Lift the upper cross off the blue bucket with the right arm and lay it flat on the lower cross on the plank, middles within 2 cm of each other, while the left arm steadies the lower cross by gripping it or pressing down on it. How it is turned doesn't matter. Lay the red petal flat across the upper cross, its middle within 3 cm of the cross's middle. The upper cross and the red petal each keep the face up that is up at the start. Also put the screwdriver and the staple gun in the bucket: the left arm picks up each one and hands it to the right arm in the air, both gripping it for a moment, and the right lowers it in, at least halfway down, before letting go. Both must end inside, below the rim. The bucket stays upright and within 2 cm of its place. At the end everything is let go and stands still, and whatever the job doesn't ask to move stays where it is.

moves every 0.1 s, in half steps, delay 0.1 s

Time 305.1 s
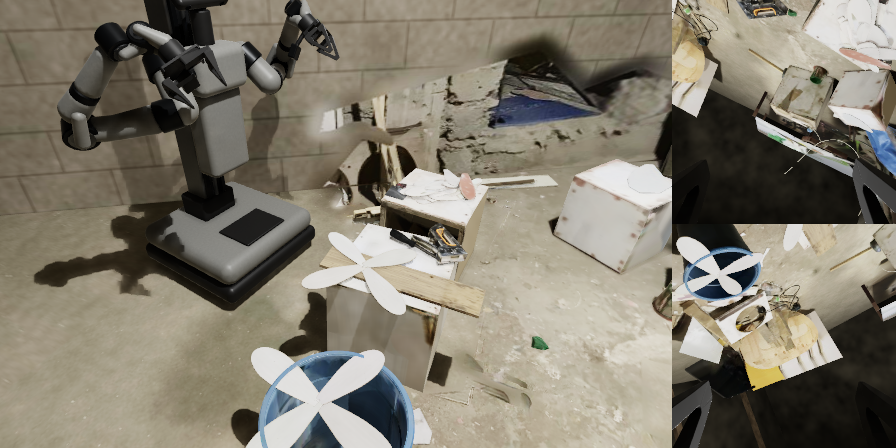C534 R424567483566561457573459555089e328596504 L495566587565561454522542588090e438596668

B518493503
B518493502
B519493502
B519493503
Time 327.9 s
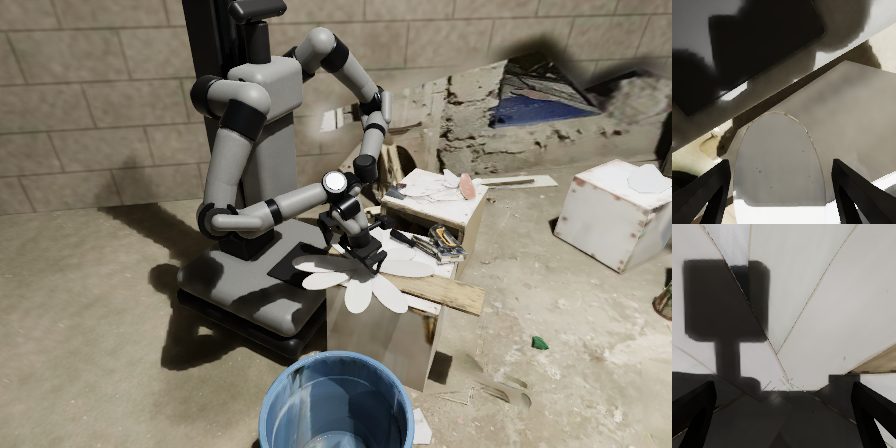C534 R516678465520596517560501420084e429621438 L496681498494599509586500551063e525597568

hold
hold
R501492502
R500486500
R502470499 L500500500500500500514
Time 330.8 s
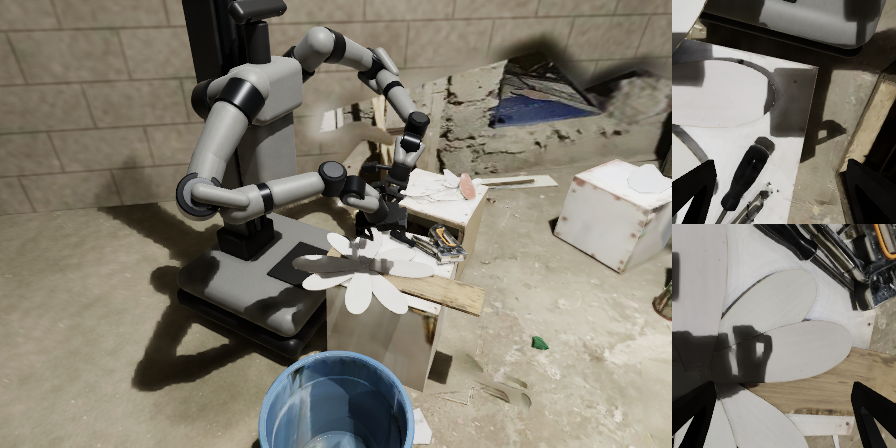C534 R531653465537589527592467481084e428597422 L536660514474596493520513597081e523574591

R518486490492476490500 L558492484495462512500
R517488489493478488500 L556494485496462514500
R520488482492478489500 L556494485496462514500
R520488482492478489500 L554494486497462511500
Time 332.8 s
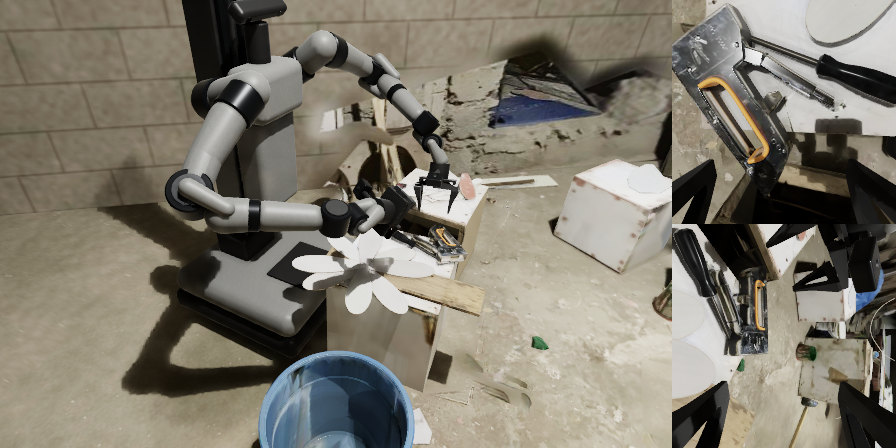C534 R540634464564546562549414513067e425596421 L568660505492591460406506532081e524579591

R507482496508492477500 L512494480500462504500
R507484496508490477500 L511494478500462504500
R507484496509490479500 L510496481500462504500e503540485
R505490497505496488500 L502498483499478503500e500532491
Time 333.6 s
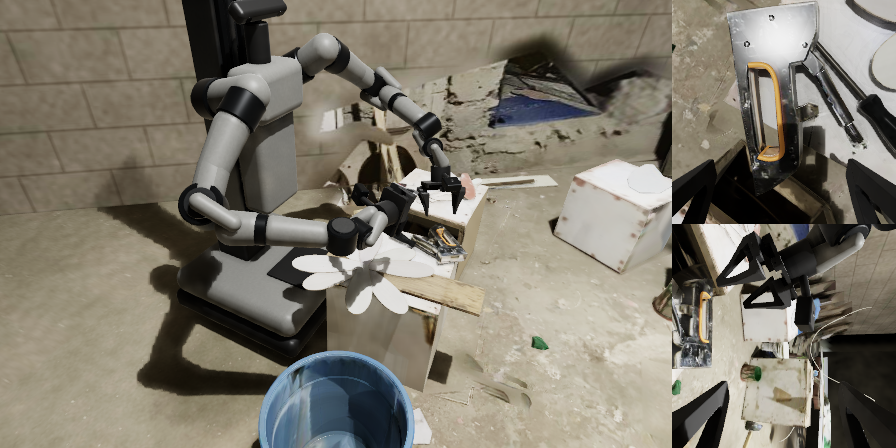C534 R542626463565521573524403506067e429605425 L573660502506592462401501488081e525588586

R505490497505496484500 L506498485499474503500
R503494496503496489500 L501500490499484503500
R503500496502498495500 L494502489499492503500
R503498496500498496500 L500498496501490502500
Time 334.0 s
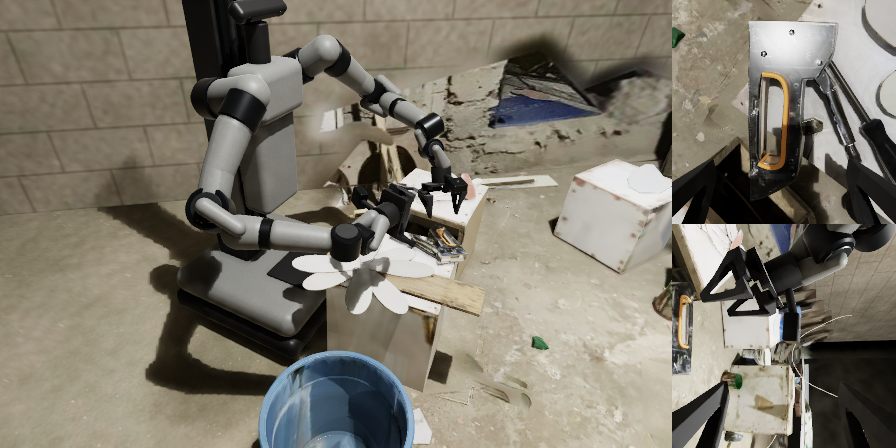C534 R542624463564512576515401503067e431608427 L574660500510592463403501475081e525593583

R504500495 L502498495501492502500
R503504496 L500498496
R503502496
R503502496
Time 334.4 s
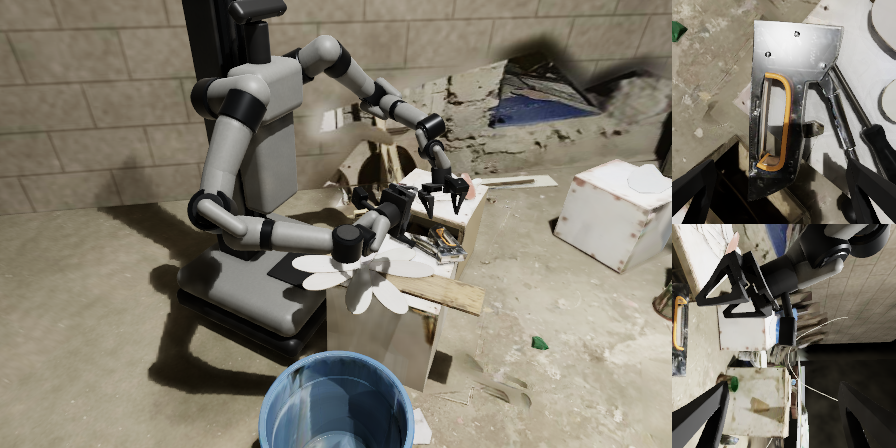C534 R542624463564510577514401502067e432609427 L574660499511593464404500471081e525595582

R503502496
R501502497
hold
hold
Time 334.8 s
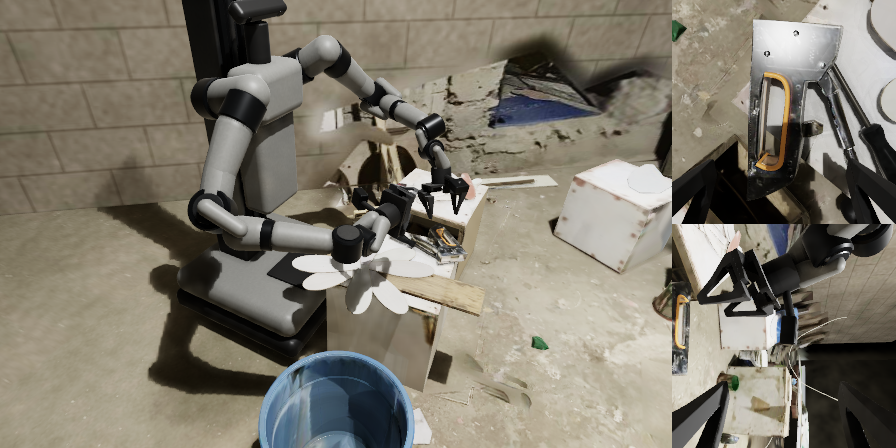C534 R542624463564511576514401503067e432609427 L574660499511593464404500471081e525595582

hold
L502510499
L502522499499502498500
L503542496499506498500
L500558496498508501500
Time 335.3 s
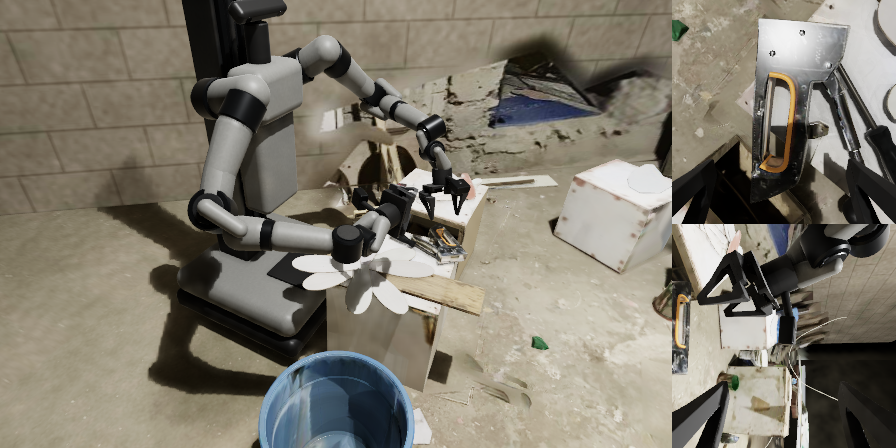C534 R542624463564511576514401503067e432609427 L576662500512593464404501471081e525596581

L494544497
L495534496
L496534493
L496538493500504500500
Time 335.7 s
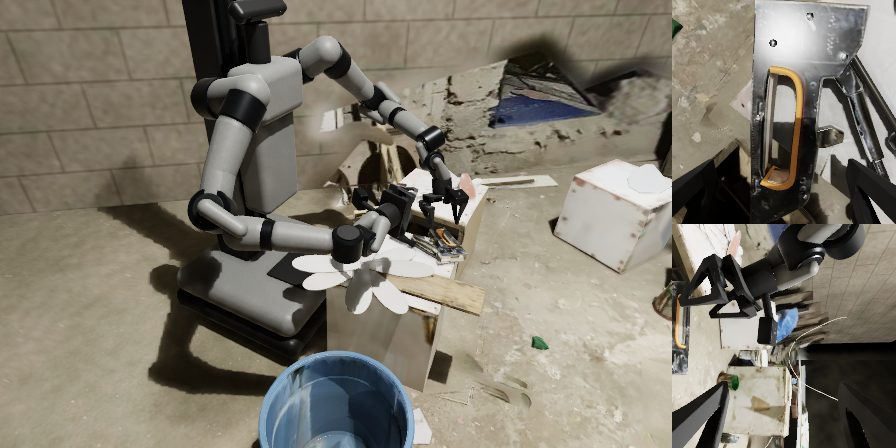C534 R542624463564511576514401503067e432609427 L576670500511592464404501472081e524598580

L491536496
L493526495
L495520496
L493520495
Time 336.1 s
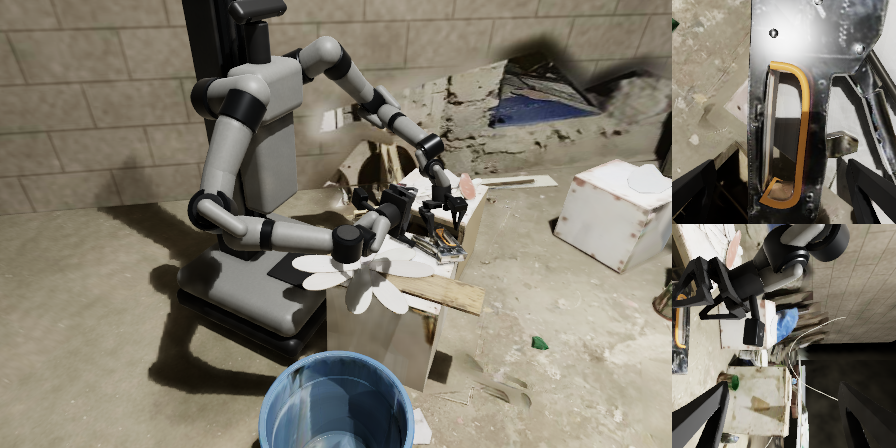C534 R542624463564511576514401503067e432609427 L577675500511593464404501473081e524600579

L492520493
L493516495
L493516495
L493516495
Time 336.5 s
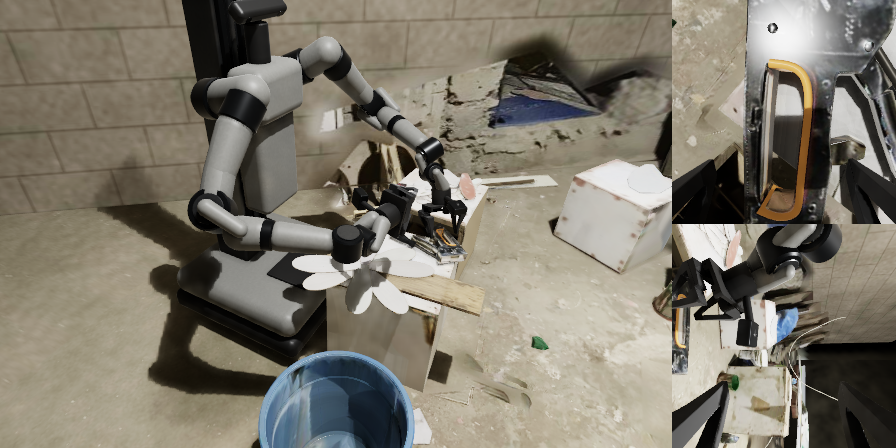C534 R542624463564511576514401503067e432609427 L577677500511593464404501473081e523601578

L491514496498504501460
L491508496498504501460
L495504498500502500460
L496502497500502500460
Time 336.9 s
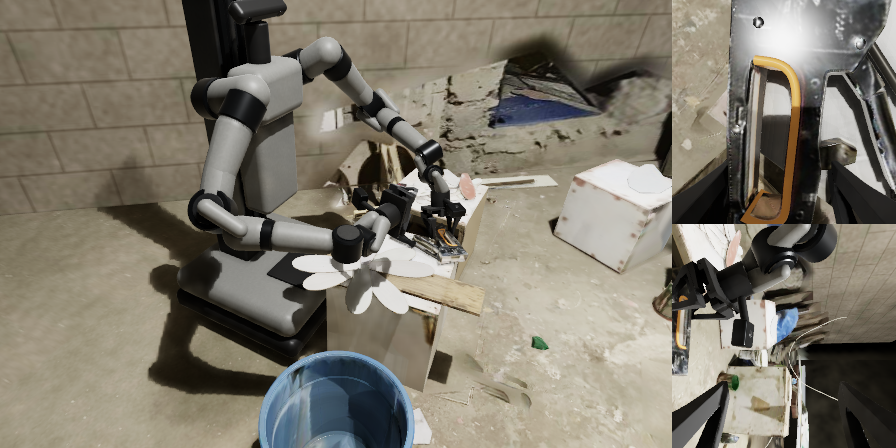C534 R542624463564511576514401503067e432609427 L576679499510592463404500474058e523602578

L497502499500502500460
L497502499500502500460
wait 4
L499494498
L499486498
L497466499
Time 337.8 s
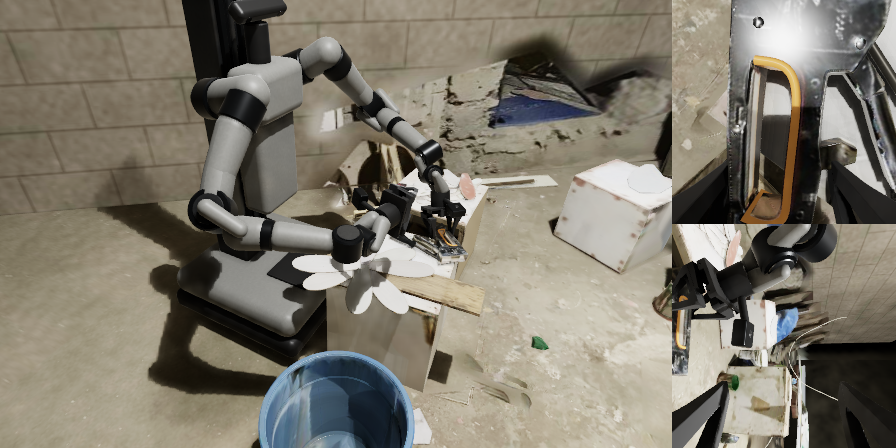C534 R542624463564511576514401503067e432609427 L576679499510592463403500474058e523601578

L499446498
L501424493497506499460
L507408484495512498460
L504402482495522498460
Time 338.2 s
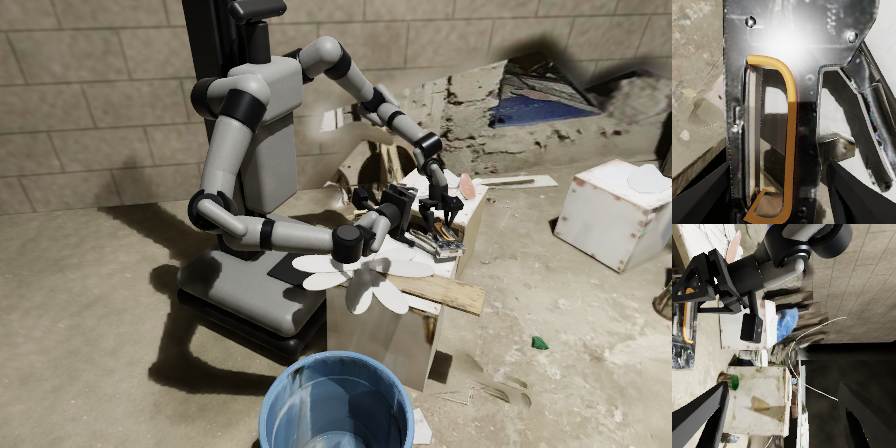C534 R542624463564511576514401503067e432609427 L573672501507593465403498476056e524597580

L497406481493528499490
L490408478492536502490
L491410480494540501490
L494408481493542499490e508444510
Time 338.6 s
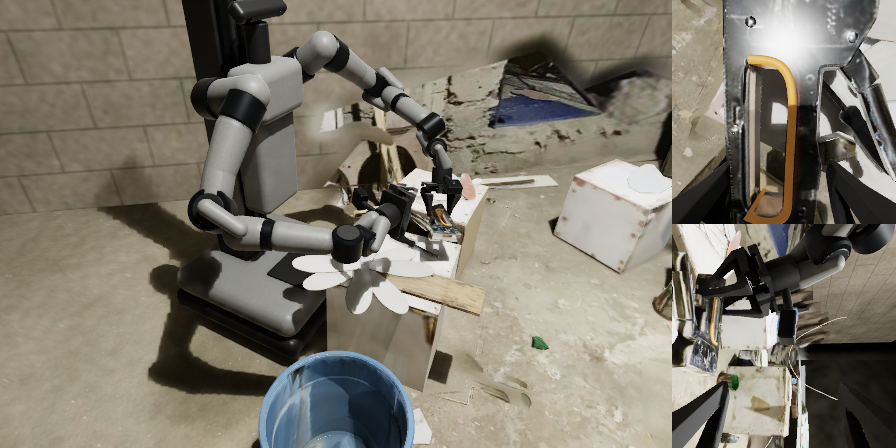C534 R542624463564511576514401503067e432609427 L570658499495592462400493495056e526586583

L492406477491542500490e505452509
L488410479492542502490
L487410480492542502490
L488418482492538502490
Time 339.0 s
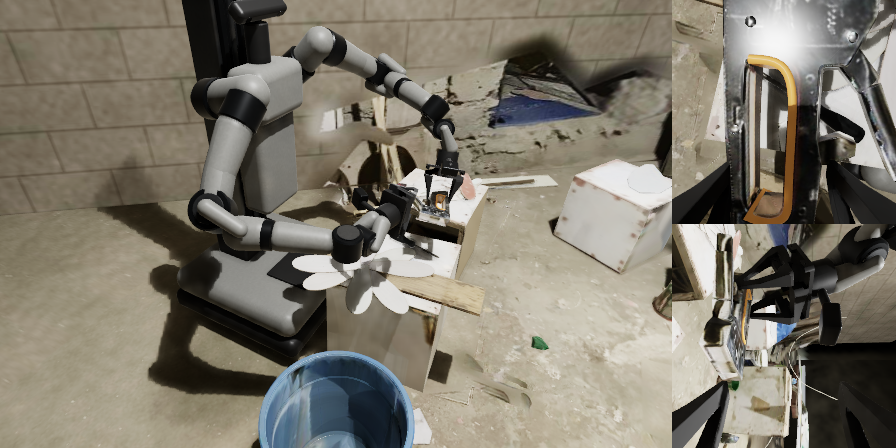C534 R542624463564511576514401503067e432609427 L567644497481590462403490524056e527577585

L491430487494532501490
L495450491496522500490
L501460493497514499490
L503472494499508498490
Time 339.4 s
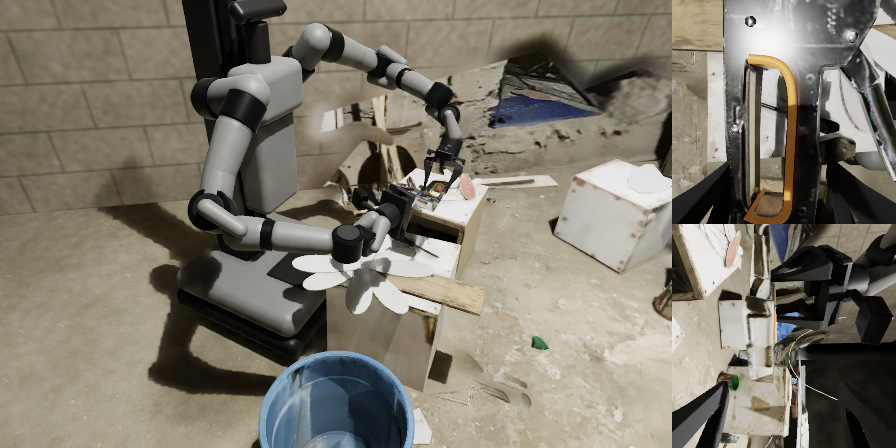C534 R542624463564511576514401503067e432609427 L563635495471589464410488542056e528573585

L505478493
L505482493
L503484494
L502482492
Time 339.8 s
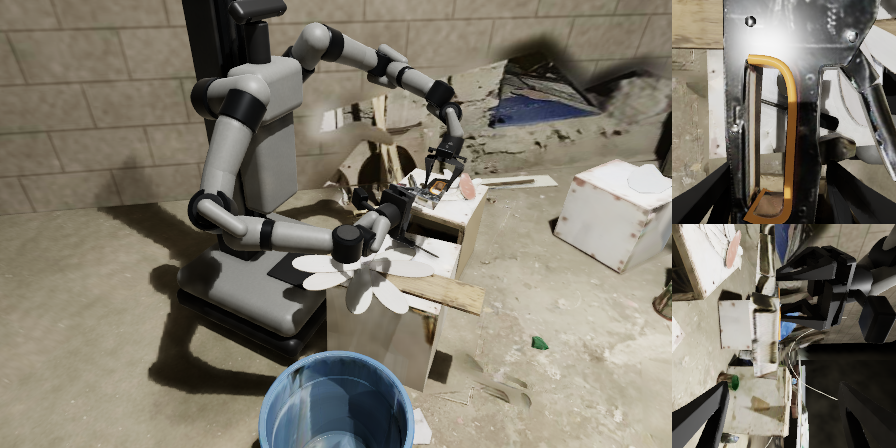C534 R542624463564511576514401503067e432609427 L564634495471589465411488543056e528572585

L503486494
L503490496
L501494497
hold
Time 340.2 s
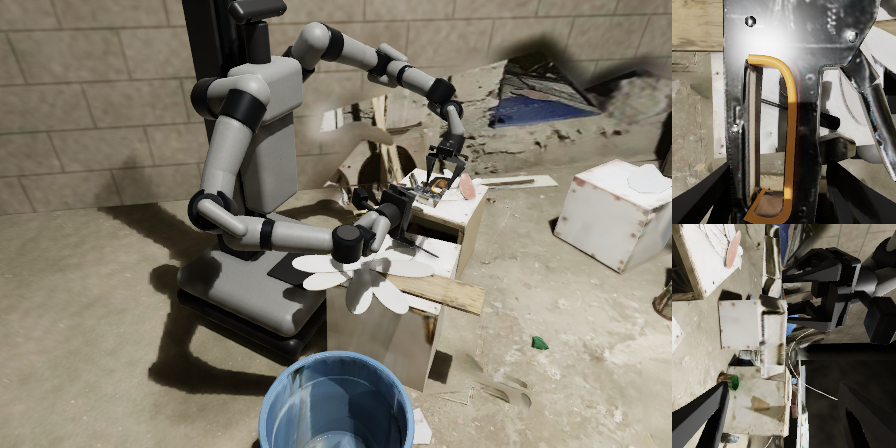C534 R542624463564511576514401503067e432609427 L565632495472589465411489544056e528571584

hold
R506504506
R511506512
R522512527499498503500
R529518536
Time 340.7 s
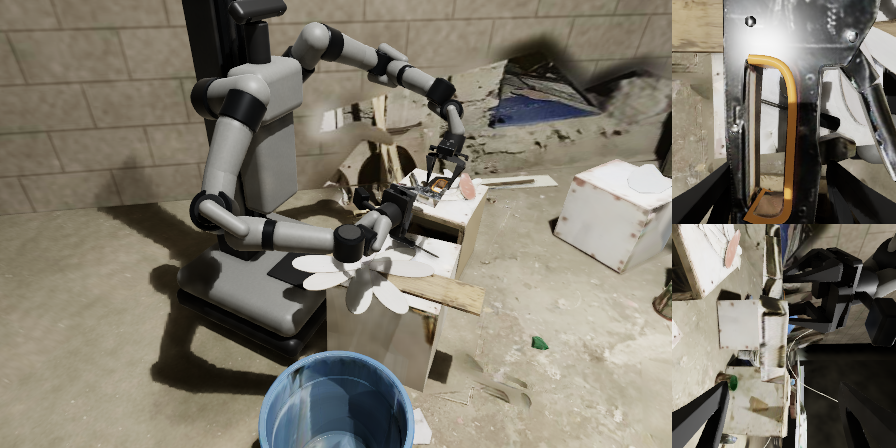C534 R543625464564511576513401503067e433610428 L565632495472589465411489544056e528571584

R535518543497498504500
R531514540
R522508527
R517508523
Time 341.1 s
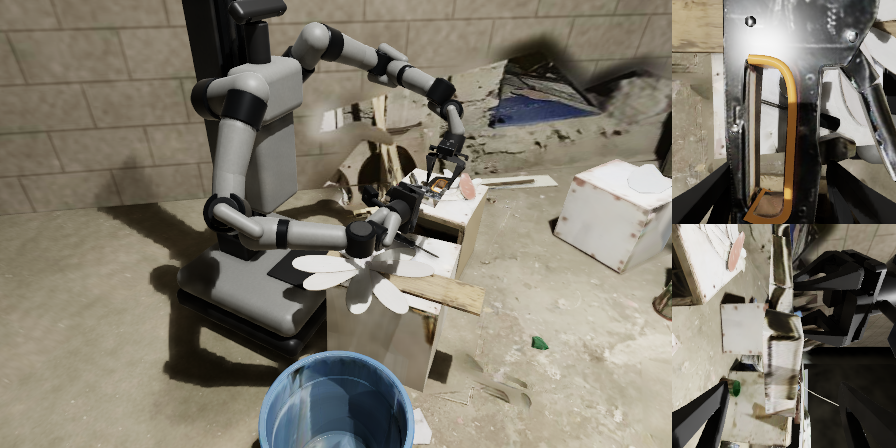C534 R549627471562513577515401505067e439613431 L565632495471589464411489544056e528571584

R516510521
R515508524
R510504515
R508504511e508512511
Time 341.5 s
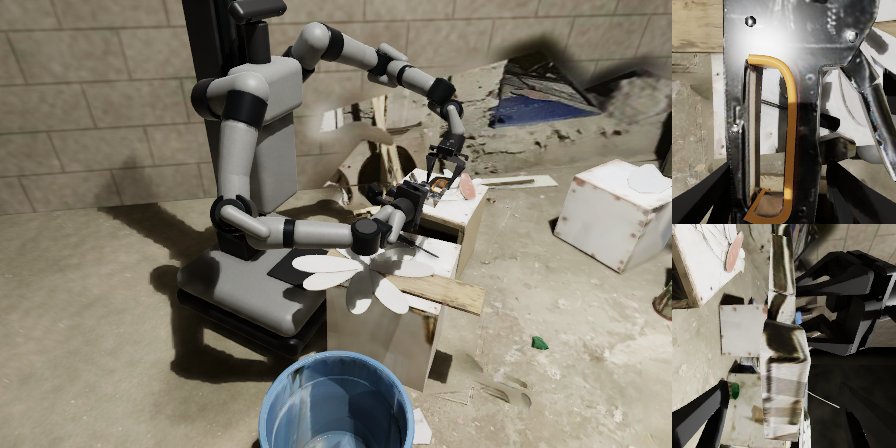C534 R552628475562513577514401504067e441615433 L565632495471589464411489544056e528571584

R508506511e508512514
R510506515
R507508512
R507510512
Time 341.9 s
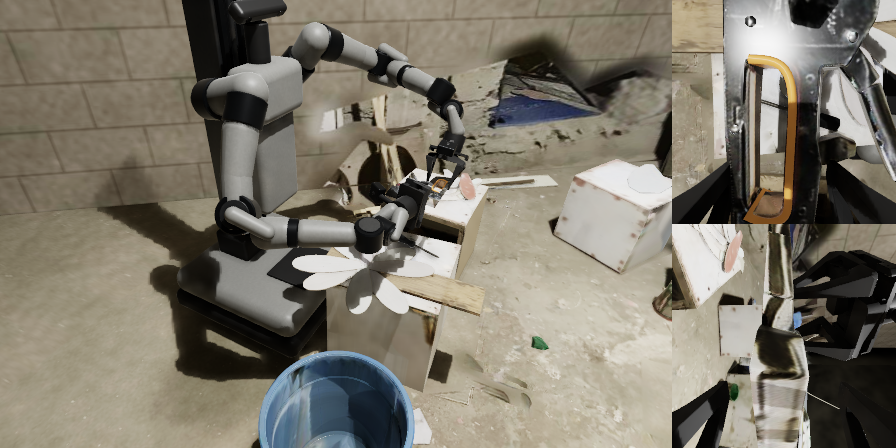C534 R554628477562513577514401505067e443616435 L565632495471589464411489544056e528571584

R506508511
R504508507499500503460
R501506506499500503460
R500506504499500503460
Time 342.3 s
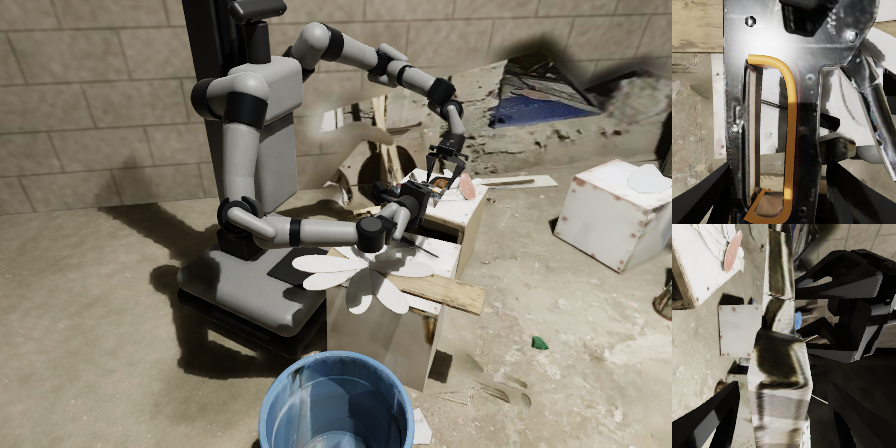C534 R555628478563513577515401505044e444616435 L565632495471589464411489544056e528571584

R498506505501500502467
R498502505501498502479
R498502505501498502479
R498502505501500502479
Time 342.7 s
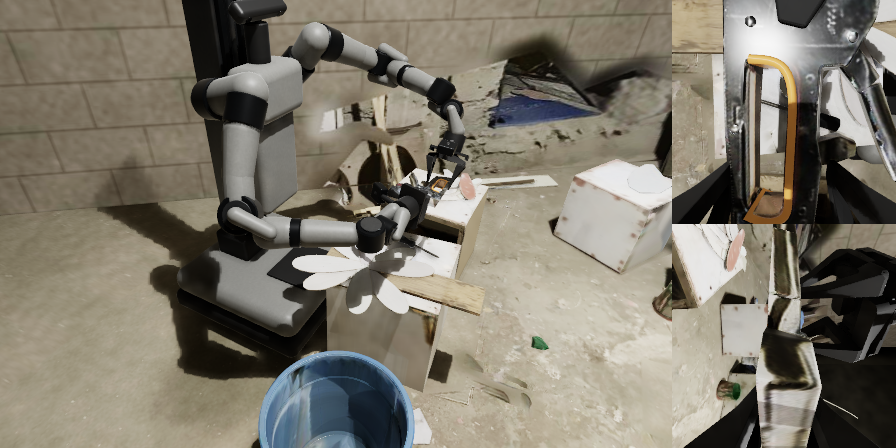C534 R555629478563514577515401506023e444616435 L565632495472589464411489544056e528571584

R497502504
R497502504
R497502504
hold
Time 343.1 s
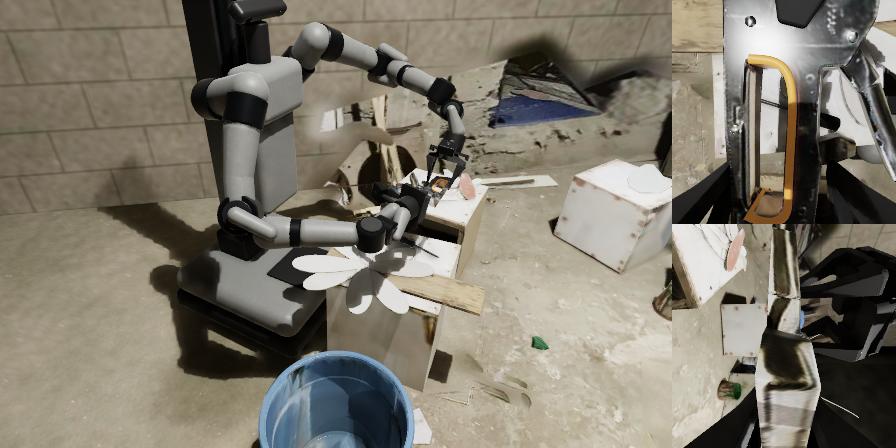C534 R555629478563514576516401505022e444616435 L565632495472589464411489544056e528571584

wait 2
L499500498500500500535
L499500498500500500535
L499500498500500500531
R508476493505500493490 L498508505501498502511
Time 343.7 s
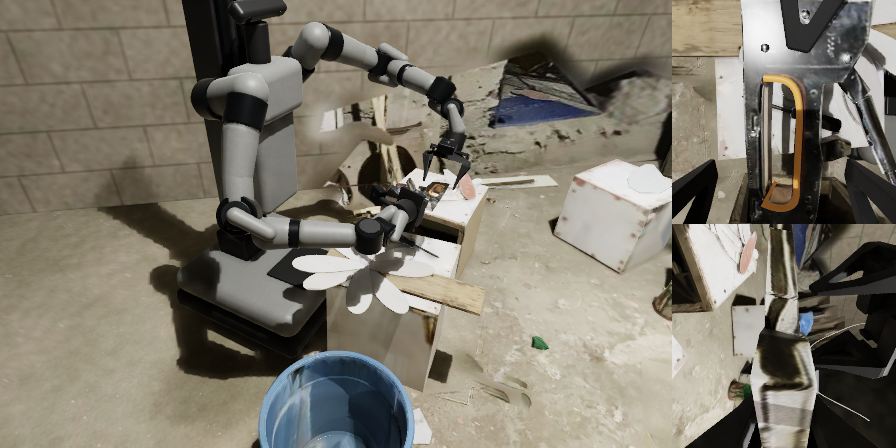C534 R554634479562518577520402507022e443617435 L565630494472589464411490545084e528571584

R512468489504502491490 L498510505
R510476492502502495490 L498508505
R503490501 L500506504
R499494503 L504496507
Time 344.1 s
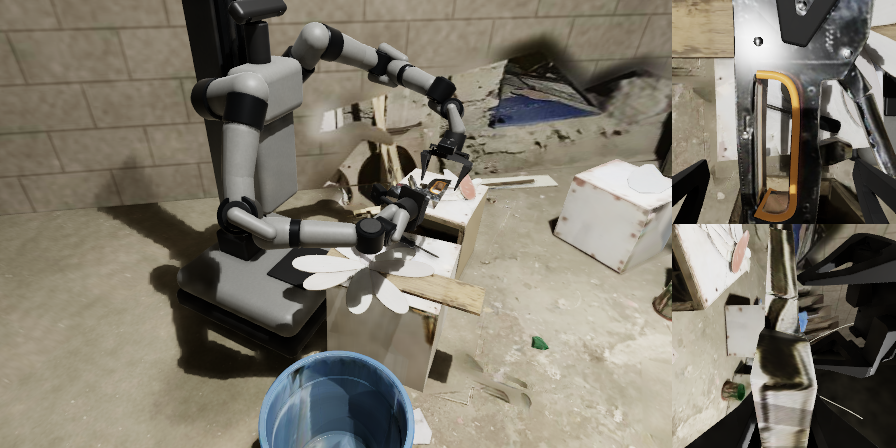C534 R555631478562515577517402506022e443617435 L565631494471589464411490545090e528571584

L508484510
R496498497 L511466517
R494498494 L518452520501502497500
R489496481499500503490 L518452520499506494500
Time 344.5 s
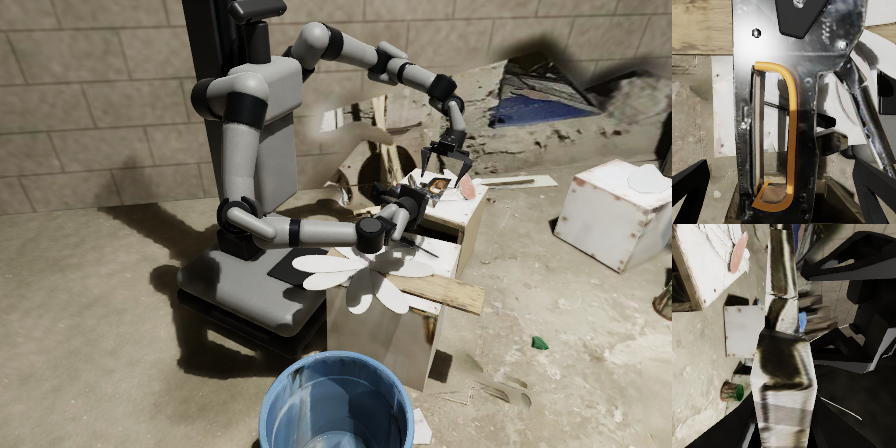C534 R554630478562515577517402506022e443616435 L565628496471589464411488544090e528569585

R484494467499504507490 L511462517499508494500
R478494444497508515490 L502486512501508493500
R475496429496510523490 L496502505500510491500
R484500445495508516490 L497504499501508493500
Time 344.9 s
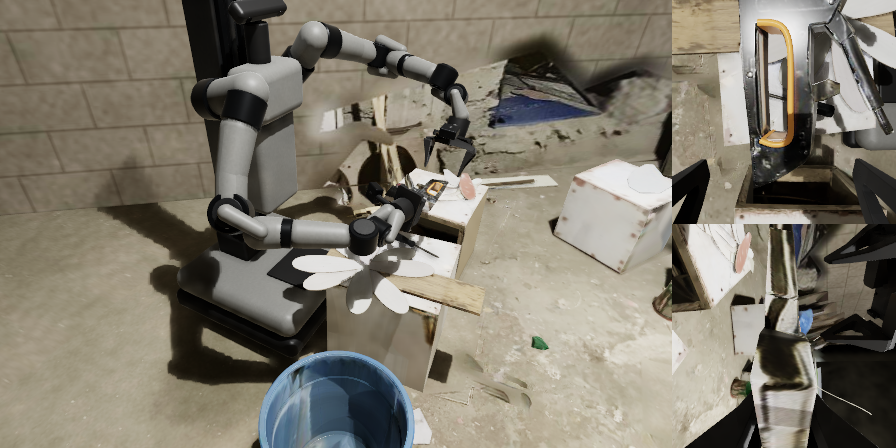C534 R551629472563519576524403504022e439613431 L566622498472589465413492549090e527566587

R484500445494508517490 L499508503501508493500
R480496443497508524490 L495514503501508493500
R480496438495508523490e473464476 L495512503501508493500
R479498432493510524490e471464477 L495516503501508493500
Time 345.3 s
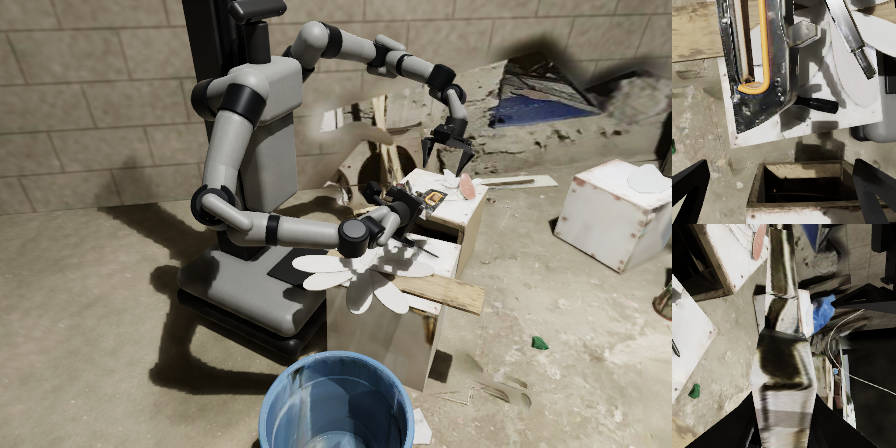C534 R547628461563529572538407504022e434604425 L565623498474590466416496554090e526566588

R476498431497512527490 L496514502501510490500
R475502438496510525490 L495514503501508493500
R477498433493510524490 L496514502501508493500
R476498431495510528490 L497516504502508492500
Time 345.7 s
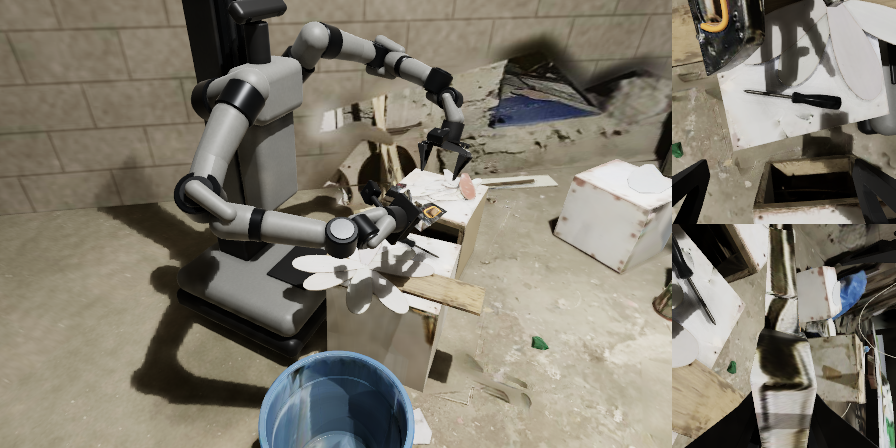C534 R543627448563541566553415502022e429596421 L564625497476592468420500559090e526566588

R477498433496510525490 L495514503501508493500
R477498428494512526490e485466490 L494512501501508493500
R473500426495512528490e485468490 L497514504500510491500
R477498433495510523490 L496514502501508493500
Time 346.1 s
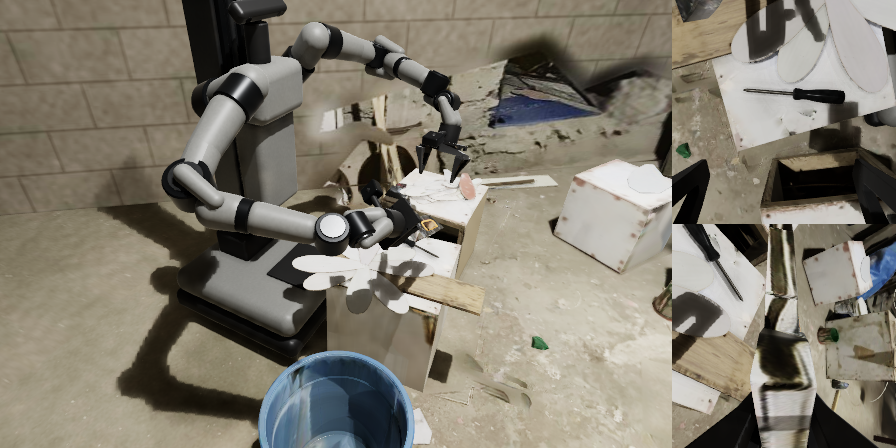C534 R539626437559553561567426499022e427588418 L563627497479593470423503564090e526567589

R477498428496510525490 L495514503501508493500
R475494425495512528490 L494514501501510493500
R476494431495510523490 L494514501501508493500
R474496428493512524490 L495514503501508493500
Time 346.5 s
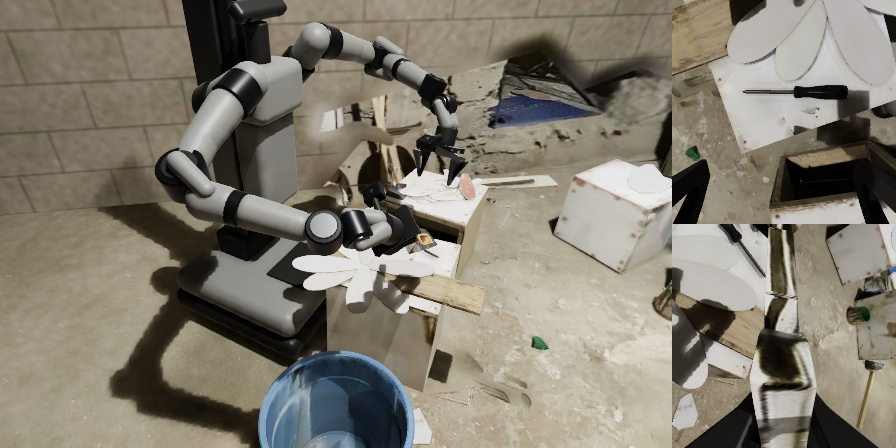C534 R535626425553563557579438495022e426582417 L562629497481594471428507569090e525567589

R469500423493514529490 L494514501500510491500
R473498435495512523490e496488497 L496514502501508493500
R470502432492514523490e490490499 L495516503501508493500
R463510429491518525490 L494516501501510490500
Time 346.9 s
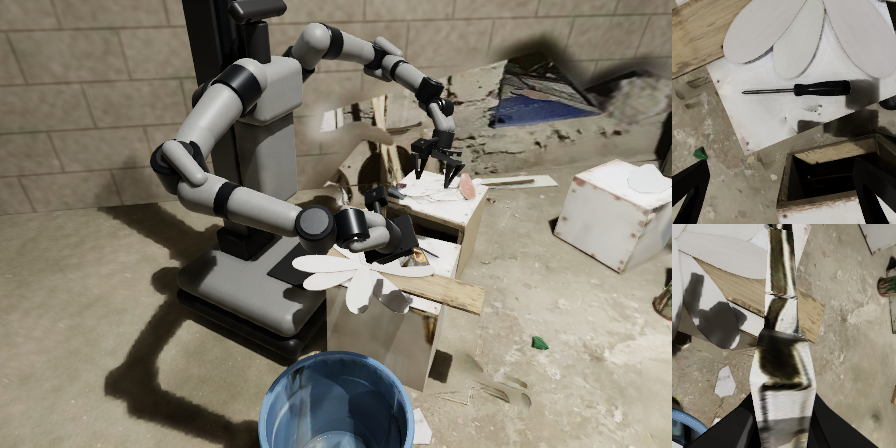C534 R531625413546573551587451491022e425578416 L561632497484595472432510573090e525567590

R466516446493514520490 L494512501501508493500
R463514441490518519490 L494512501501508493500e498512505
R459518434485524522490 L495514503500510491500e497514506
R466514446487518518490 L494512501500508496500
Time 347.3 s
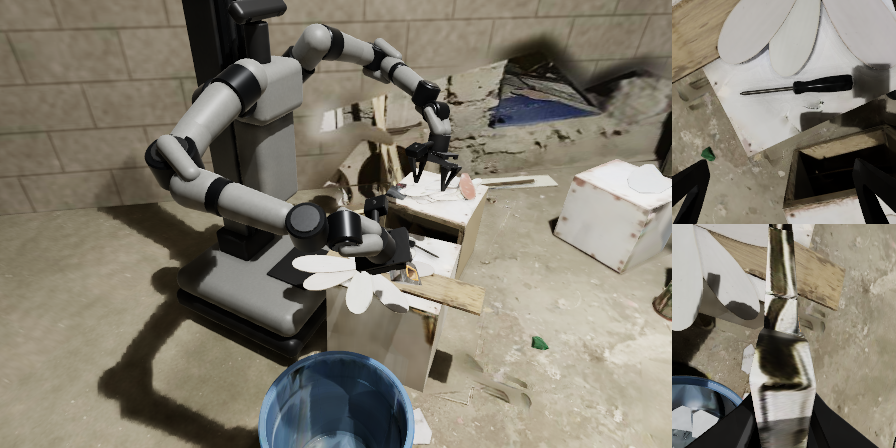C534 R525628404541580543591462483022e423575416 L559634497487595473437513577090e525569590

R465514444485516518490 L497512504501508493500
R458518436484522520490 L498512501501510490500
R462516448487518518490 L497510499501508493500
R460514440486518519490e487494501 L494514501500508496500
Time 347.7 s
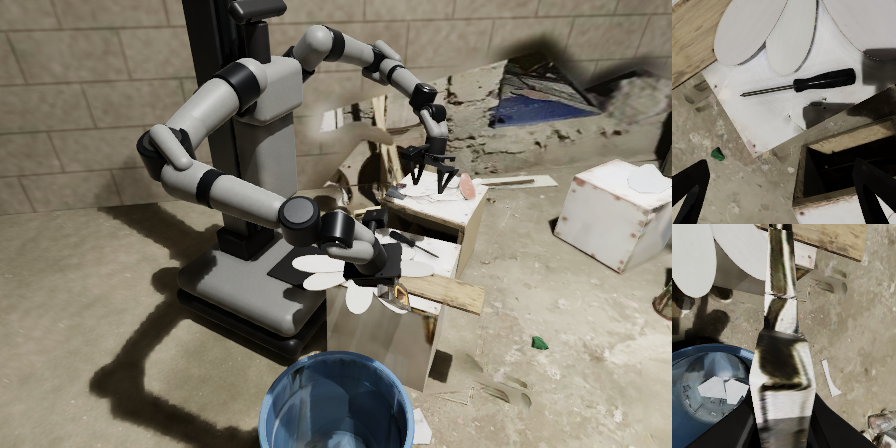C534 R519632395536588532592472473022e421572416 L559636497490596474443515580090e524570591

R456516433483520523490e488498500 L493514499500512491500
R461516446487516518490 L493512499501510493500
R455524447488518520490 L492512502499508494500
R450524438486522524490 L496512500500510491500
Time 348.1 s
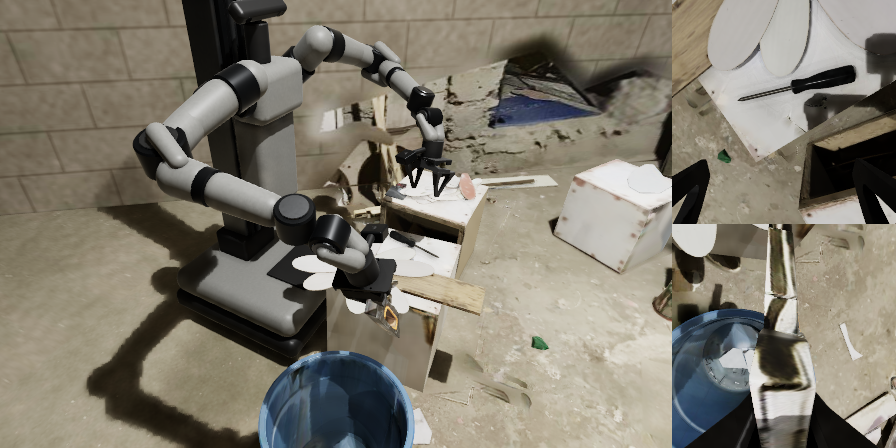C534 R514635387530593521591479464022e420571416 L557638497492596475449518584090e524571591

R455518443487518521490 L492514502502508495500
R455512443487518521490 L494514501502510495500
R451514431483524523490 L493512499501512493500
R459510443486518519490 L493510499499510494500
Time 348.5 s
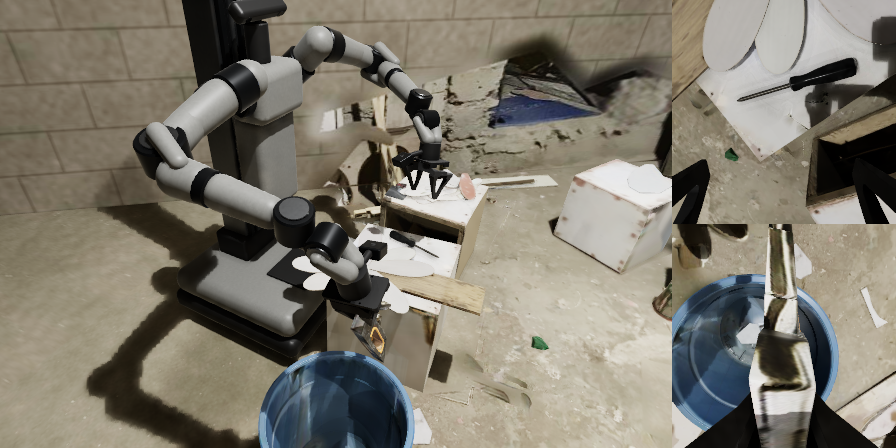C534 R508639378520597511588487454022e420571416 L557640497495597476455519587090e524571591

R458514445488518520490 L493510499500512496460
R451516436486522524490 L496512497502516495460
R460512449488518520490 L497512499503512496470
R458518448490518519490e509522500 L496512502503516496491
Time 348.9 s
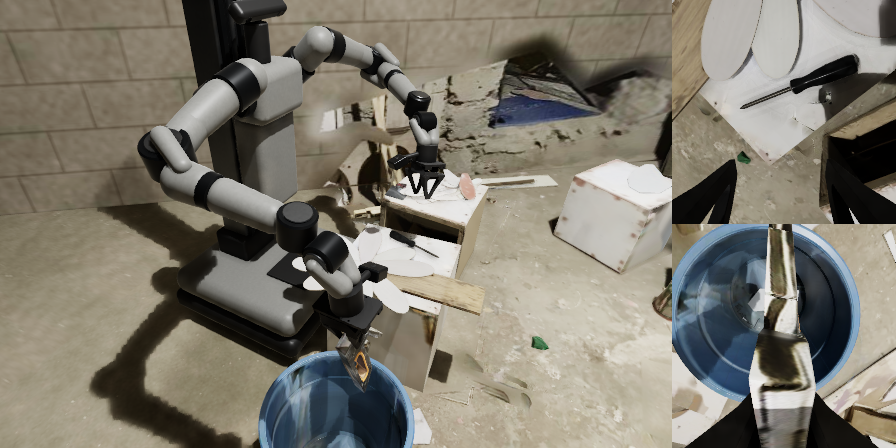C534 R502643369510600501583493445022e421573416 L555641496496597476464521591050e524572591

R454524441487522521490e514528501 L496514502504522495500
R462520452488518516490 L499512503504514498500
R464542472494512515490 L498510501504512498500
R468556472496510514490 L498512501504518495500
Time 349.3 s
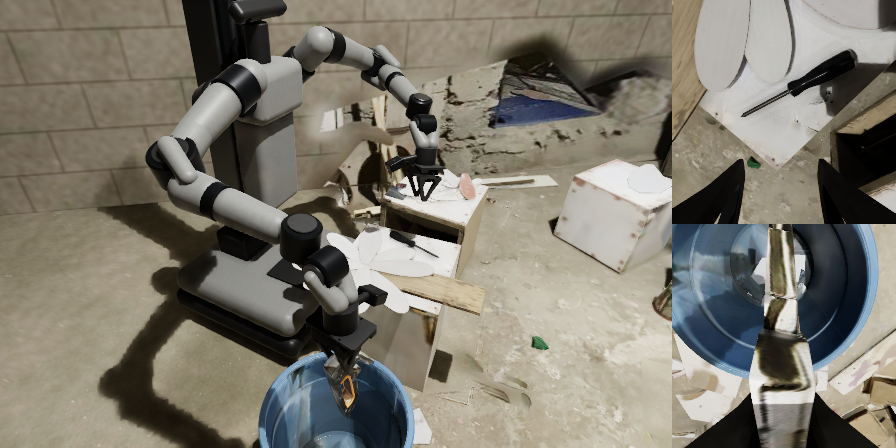C534 R498648361501600494577496437022e424577416 L554643496496597477475521594045e524573590

R468550472495510512490 L501510502504516495500
R473558485498506508490 L500508500504512498500
R483560486497502506490 L501508502504514498500e503518496
R482570480496504505490 L501508502504516495500e502518495
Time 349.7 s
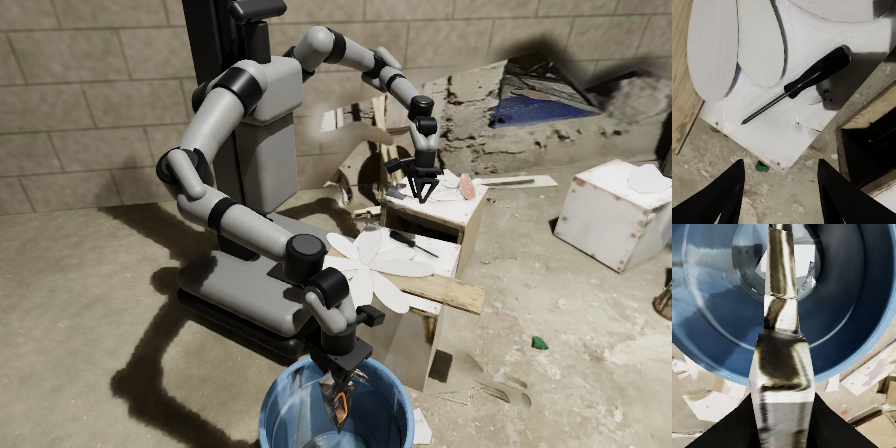C534 R496659360497600494575498434022e427583417 L554644496495598480485519597045e525574589

R482576487498504505490 L500510500503516496500
R483574489498502505490 L498510501504516498500
R484570488496502505490 L501512502505516497500
R483542486 L503508501503510496500
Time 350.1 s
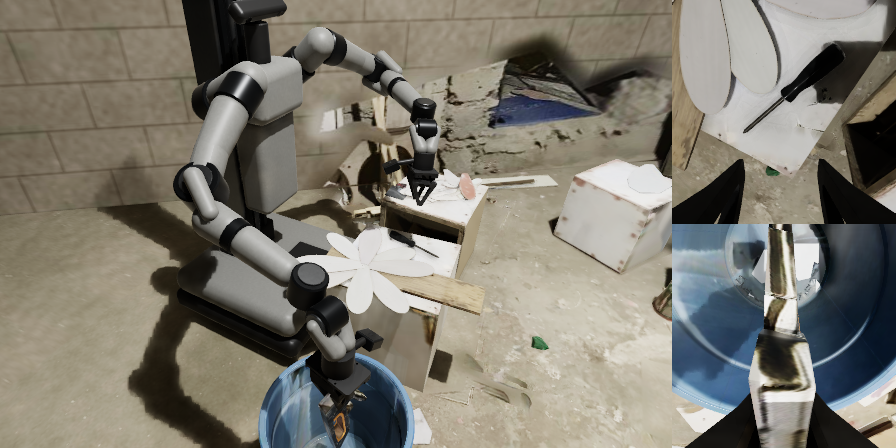C534 R495674359496600493574499433022e432591419 L553646496495598482497518598045e526577588

R483546489 L502506499503510496500
R484556484 L501506502503514496500
R481570483498502505490 L500508500503516496500
R484546495 L504506503503510496500
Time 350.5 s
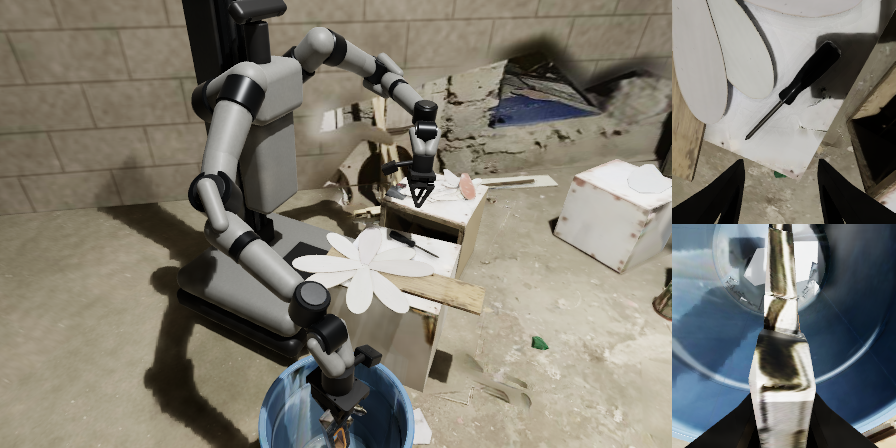C534 R495685358496600492574498433022e438597422 L552647495495599484506517598045e526578586

R493542495e537524518 L503506501503510496500
R496550489e575520529 L503506501504514495500
R482574492497502506490 L503508501504516495500
R486560519504500507490 L504502500503510496500
